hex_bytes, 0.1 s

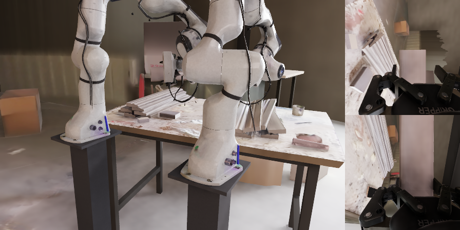R 290 170 1494, -61 11 79, -4 -99 11, 74. L -53 157 1332, -61 26 75, -8 -96 27, 88. Camera 425, 0 27 96, 100 -1 0

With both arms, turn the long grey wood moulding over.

8008008008008008009B37FE7FA8217C28037EA012
